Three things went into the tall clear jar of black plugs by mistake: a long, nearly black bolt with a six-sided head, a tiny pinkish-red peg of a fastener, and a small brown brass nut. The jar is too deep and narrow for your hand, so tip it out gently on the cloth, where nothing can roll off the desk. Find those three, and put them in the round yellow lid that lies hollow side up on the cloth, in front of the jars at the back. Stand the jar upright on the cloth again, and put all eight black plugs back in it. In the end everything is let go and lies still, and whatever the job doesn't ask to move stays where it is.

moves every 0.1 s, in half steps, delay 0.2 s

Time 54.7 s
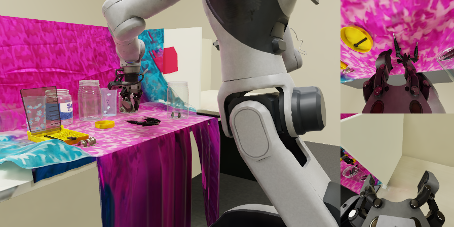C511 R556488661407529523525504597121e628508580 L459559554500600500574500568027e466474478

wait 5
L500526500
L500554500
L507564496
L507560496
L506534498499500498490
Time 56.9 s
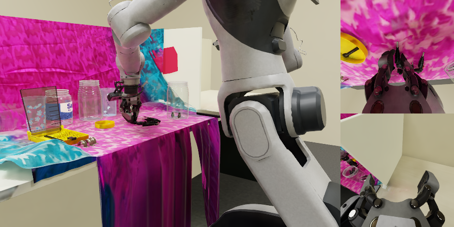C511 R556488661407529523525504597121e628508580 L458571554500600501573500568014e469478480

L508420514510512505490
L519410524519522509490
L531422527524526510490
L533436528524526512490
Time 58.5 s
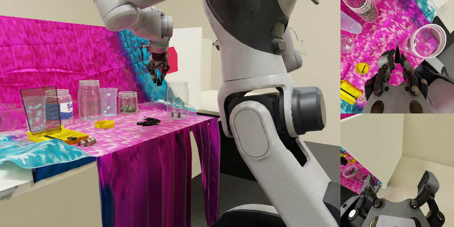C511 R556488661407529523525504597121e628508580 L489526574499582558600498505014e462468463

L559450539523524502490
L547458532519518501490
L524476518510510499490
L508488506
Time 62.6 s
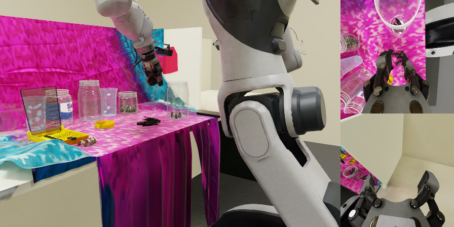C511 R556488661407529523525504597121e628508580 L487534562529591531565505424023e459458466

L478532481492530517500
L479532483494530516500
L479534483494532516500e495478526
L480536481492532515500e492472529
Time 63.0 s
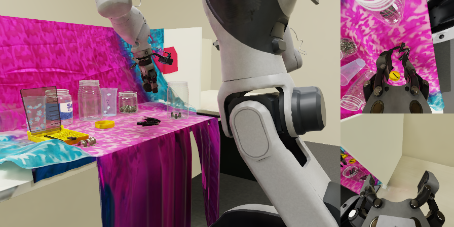C511 R556488661407529523525504597121e628508580 L482541558523595520545508411023e458458470

L473534479490532517500
L474532481492530517500
L480534481494530516500e498476528
L480532481492530515500e497468532
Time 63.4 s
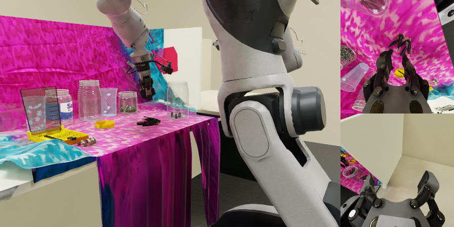C511 R556488661407529523525504597121e628508580 L479547555517598511525507404023e458455474

L483518486495518510500
L485514490496516509500
L485518490496518509500e500472527
L488518489496516509500e499464534
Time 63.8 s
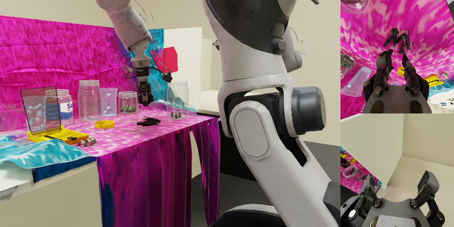C511 R556488661407529523525504597121e628508580 L475553551509600505506504400023e458451479

L483510490496514509500
L489508491496512507500
L490510495497510505500
L492510494497510505500e503468532
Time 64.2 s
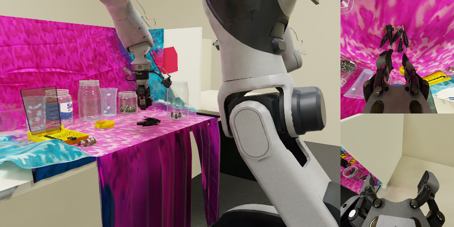C511 R556488661407529523525504597121e628508580 L474557549504600502495502400023e458447484

L490510493498510507500e505460538
L485506492496510507500
L493504496497506503500
hold
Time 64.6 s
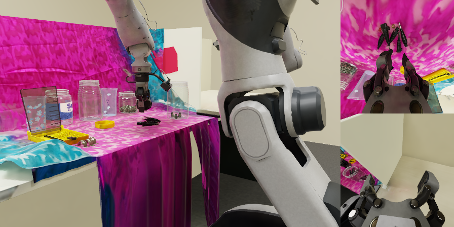C511 R556488661407529523525504597121e628508580 L472559547501600500488500401023e458443488

hold
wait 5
L496526499
L491554498500498500500
L496564495
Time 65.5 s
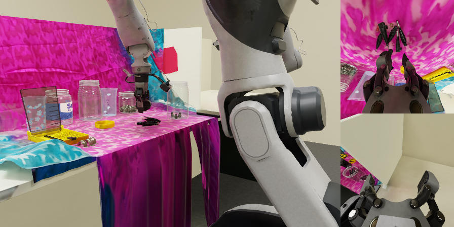C511 R556488661407529523525504597121e628508580 L471560548500600500487500401023e459444490

L503560495e514518535
L505534496500500500493e512498534
L498512494499500502494
L496500501501500502491
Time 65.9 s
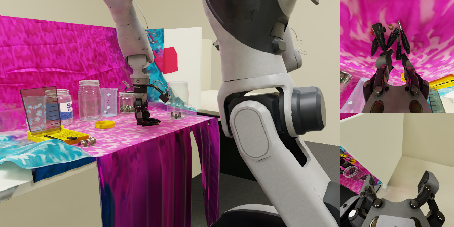C511 R556488661407529523525504597121e628508580 L471571547500600499488500401021e461448494

L501502502500500500494
L500502500500500500493
L500502500500500500495e504486515
L502502499499500498486e504486515
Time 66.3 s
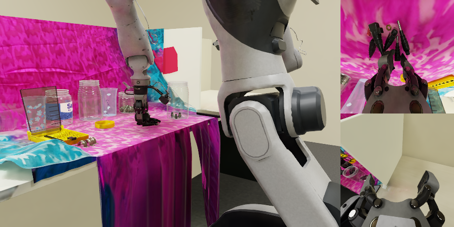C511 R556488661407529523525504597121e628508580 L470571548499600500488500401014e461447496

L501500498500500500486
L501500498500500500487
L504502499
hold
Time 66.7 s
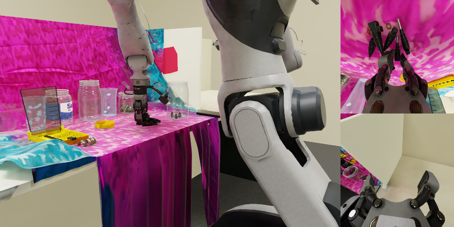C511 R556488661407529523525504597121e628508580 L470571548499600500488500401014e462446497

L500476500
L500450500
L505426511504488493490
L512416519506478486490
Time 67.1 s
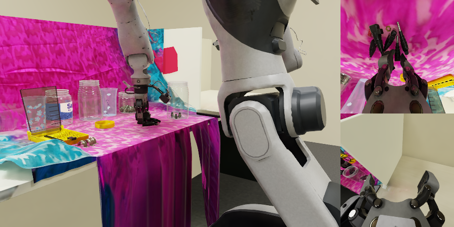C511 R556488661407529523525504597121e628508580 L471567547500600499488499401014e461443496

L515428523508474483490e496446487
L515444525508472483490e500454494
L513454517503472482490
L516456518505472482490
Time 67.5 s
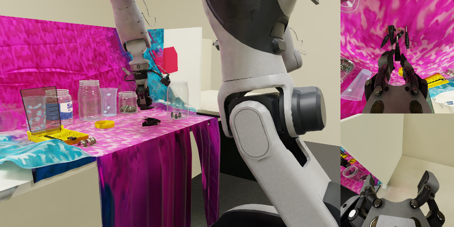C511 R556488661407529523525504597121e628508580 L475555551511599504505503400014e459435492

L517454522507472481490
L519454522507472481490
L517456522505472482490e500474485
L519456522507472481490e501472487
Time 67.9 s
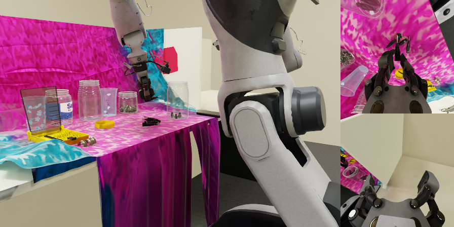C511 R556488661407529523525504597121e628508580 L479546554524597510526504403014e459431488

L516456520505472482490
L518456518505470482490
L522456525508470483490
L527454528510472483490
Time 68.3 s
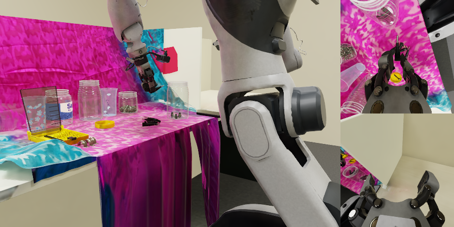C511 R556488661407529523525504597121e628508580 L483536559535591521549502413014e458427484

L532454532512472484490
L533456536512472484490
L543456540512472484490
L544456544515472487490
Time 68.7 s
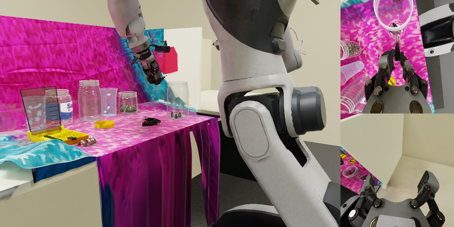C511 R556488661407529523525504597121e628508580 L489528565540585534564501423014e458426479

L550456544515474487490
L550456542515472485490
L546462537513476486490
L542468530509480489490
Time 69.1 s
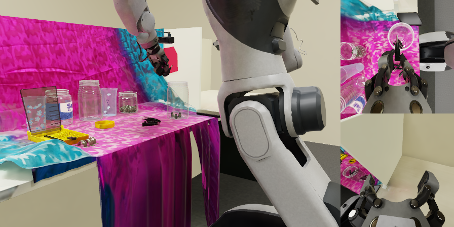C511 R556488661407529523525504597121e628508580 L497519574539576552579501439014e457426477

L523482516505490494490
L511494503
hold
Le499508496
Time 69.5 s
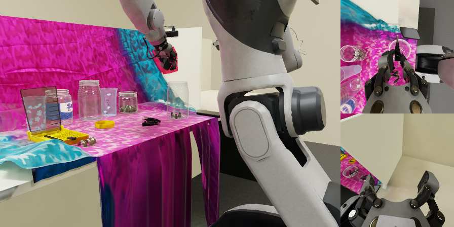C511 R556488661407529523525504597121e628508580 L503514579537571560586499448014e457427477

Le499508496
hold
hold
hold
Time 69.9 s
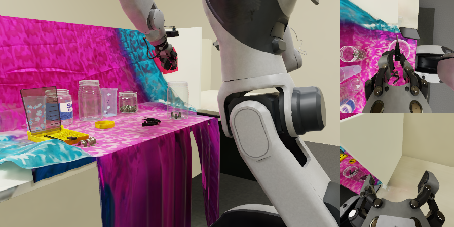C511 R556488661407529523525504597121e628508580 L503514579537571560585499448014e457428477

L515510515
L533520528
L541542526
L531560522
L518548511
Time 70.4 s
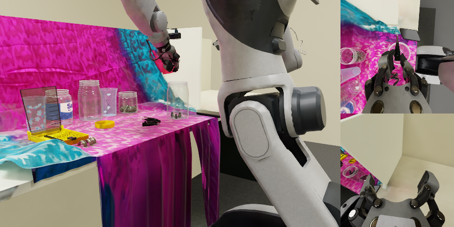C511 R556488661407529523525504597121e628508580 L507517583536571560586500449014e457430481

L511544501
L502548501
L503536495500500500514
L503514495500500500511
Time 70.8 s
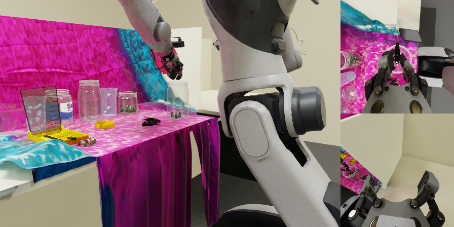C511 R556488661407529523525504597121e628508580 L510526586537571560586500448014e458435487

L504502499499500498508
L504502499
hold
hold
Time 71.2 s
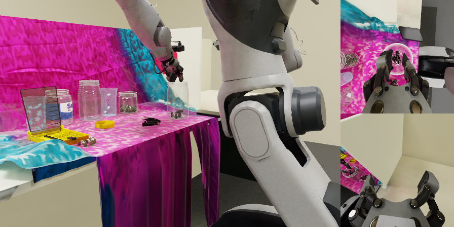C511 R556488661407529523525504597121e628508580 L510529585537571560586499448023e458437488

L493476492498500501500
L487450483499502502500
L468458468494510508500
L457482452488516510500e495470460
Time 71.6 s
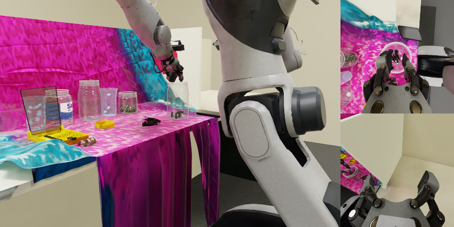C511 R556488661407529523525504597121e628508580 L509525583537572559585499448023e458435485

L451498454487514512500e496480464
L452506456487514512500
L451514454487518514500
L455518459487514514500
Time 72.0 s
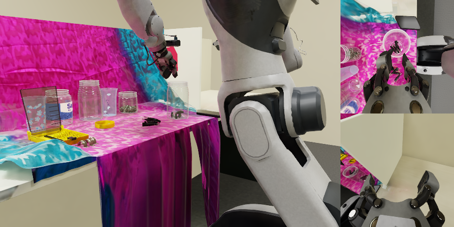C511 R556488661407529523525504597121e628508580 L502524573539579547578499437023e457430479

L459526458488516516500
L458534454487520518500
L467528466487514514500
L471532473490516515500
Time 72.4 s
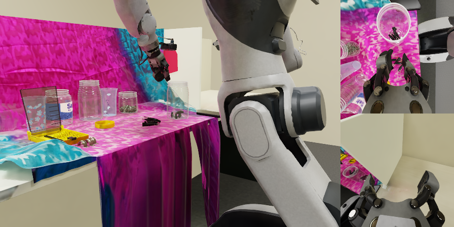C511 R556488661407529523525504597121e628508580 L493529564535587535569501427023e457427479

L469544465487522520500
L478534473489514513500
L480536473489514513500
L471548465487522520500
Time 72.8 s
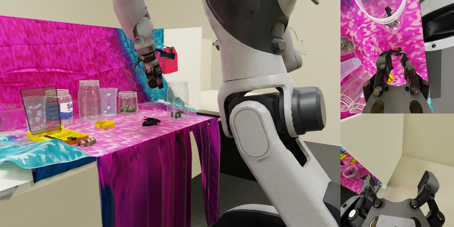C511 R556488661407529523525504597121e628508580 L489535559529592525560503420023e458426481

L482538472491514513500
L482538474491514513500
L472548468487520520500
L482536474489516513500
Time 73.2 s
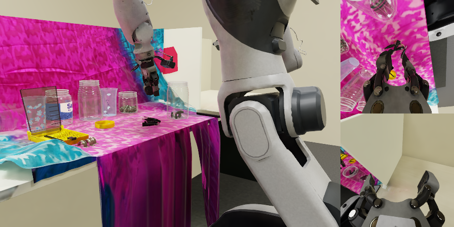C511 R556488661407529523525504597121e628508580 L484544553520597516549504413023e458428485

L485530477493514510505e501516510
L481532476492514515505e501518510
L486534475491512513500
L491526482494510508500
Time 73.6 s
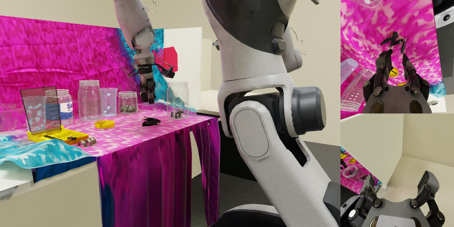C511 R556488661407529523525504597121e628508580 L479551548510599507538503408027e459430489

L489522482494508508500
L490518486494508508500
L492514488495506506500
L493512490497504505500
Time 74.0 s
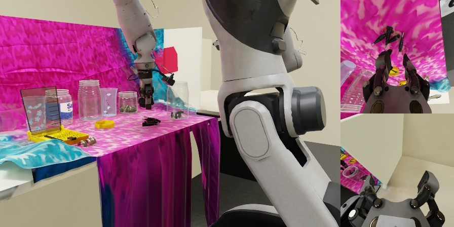C511 R556488661407529523525504597121e628508580 L478555545505600503533502405028e459432491

L493514490497504505500
L493514490495506506500
L493512490495506506500
L496508493
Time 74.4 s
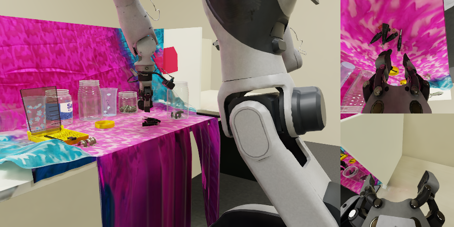C511 R556488661407529523525504597121e628508580 L476558543501600501529501404028e460433492

L499504496
hold
hold
L503528495500508500500
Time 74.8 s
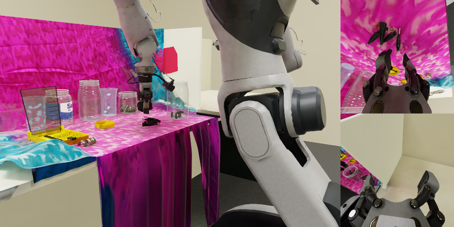C511 R556488661407529523525504597121e628508580 L476559542500600500527500404028e460434494

L506556492500518500500
L509564489498512499500
L504558493
L501534498500500500489
L501514498500500500489
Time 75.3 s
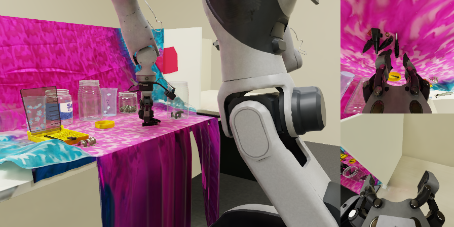C511 R556488661407529523525504597121e628508580 L476570542500600500519500402028e461440496

L500502500500500500488
L500502500500500500494
L500502500500500500493
hold
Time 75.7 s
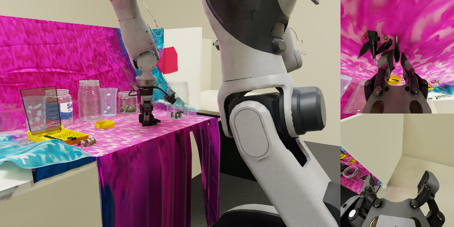C511 R556488661407529523525504597121e628508580 L477571541500600500519500402015e461443497

L500500500500500500488
L500500500500500500488
L500500500500500500489
hold
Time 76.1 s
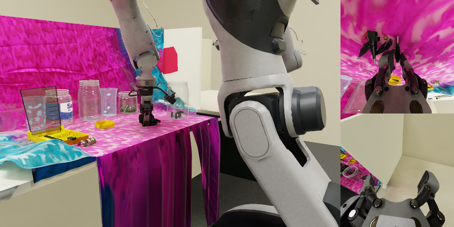C511 R556488661407529523525504597121e628508580 L477571541500600500519500402011e461442497

hold
L500474500
L500448500
L506424515506490492490
L517412529510480483490
L521422536511476480490
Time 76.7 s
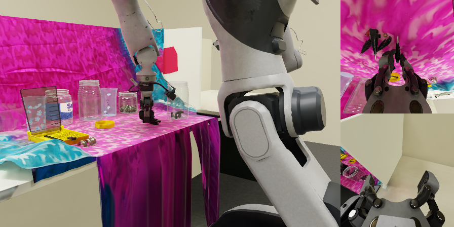C511 R556488661407529523525504597121e628508580 L478563541502600500522500402011e460437494

L521438538513474480490
L525446535512474478490e490492457
L525446535514474477490
L525446536514474477490
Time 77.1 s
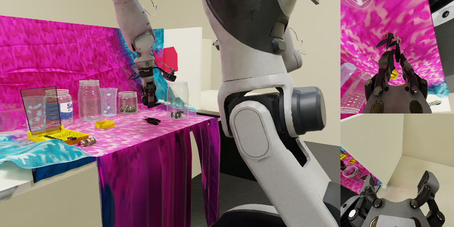C511 R556488661407529523525504597121e628508580 L483550548517598510540502408011e458431486

L526446534512474478490
L526446538513474480490
L526446538514474477490
L531444543515476479490
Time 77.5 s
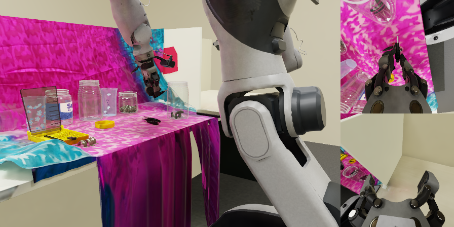C511 R556488661407529523525504597121e628508580 L487541554528594521556502417011e457430480

L532444547515474481490
L541444555517476480490
L544444560520474482490
L551444562520474484490
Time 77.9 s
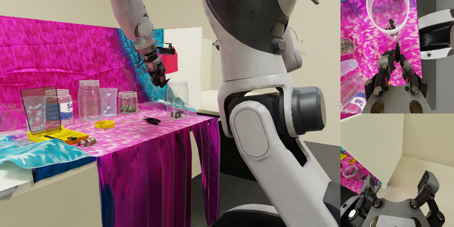C511 R556488661407529523525504597121e628508580 L494529565537584539573500431011e456430475

L555446561520476484490
L549454553516482485490
L543462542513486488490
L523478522507492494490e498516501
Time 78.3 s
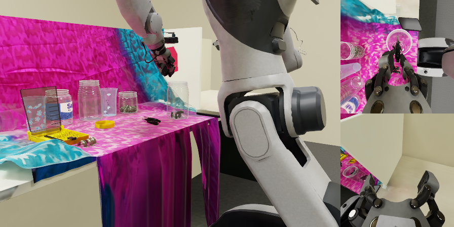C511 R556488661407529523525504597121e628508580 L502520576536575555583501445011e456432475

L512492505e499512496
hold
hold
hold
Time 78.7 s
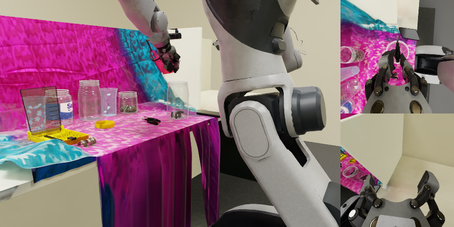C511 R556488661407529523525504597121e628508580 L506516580537571560586499449011e456434477

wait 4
L511508516
L521516529
L524540526
L518560518
L508562506
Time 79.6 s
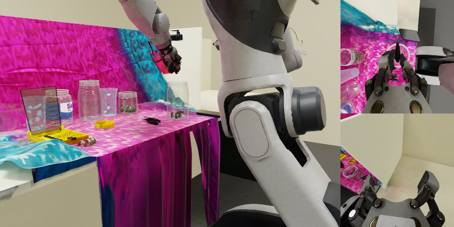C511 R556488661407529523525504597121e628508580 L509519585536571561586500449011e457437480

L504552499
L501530498500500500514
L503512497500500500511
L502502499500500500508
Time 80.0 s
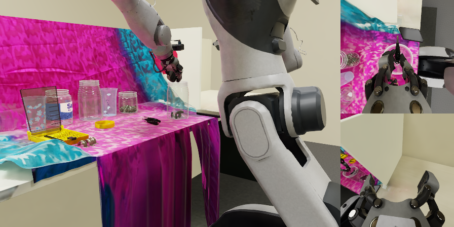C511 R556488661407529523525504597121e628508580 L510529585537571560586500449013e457442484

hold
hold
hold
L494478493
